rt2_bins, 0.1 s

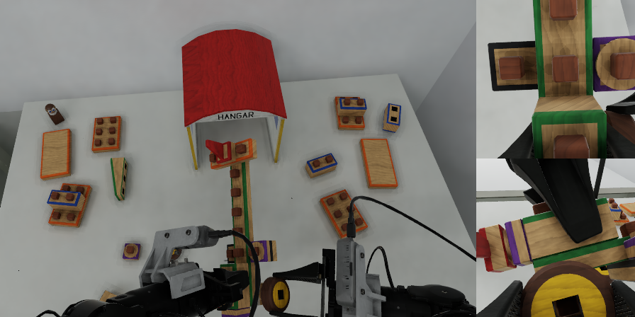R 132 -41 180, 25 94 -22, 97 -24 7, 51. L 159 29 189, 30 -71 -63, -23 -70 68, 31. Camera 31 36 772, 50 -6 -86, -11 -99 0

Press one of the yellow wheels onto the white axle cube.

0 128 128 127 128 128 128 224 128 128 128 128 128 128 255
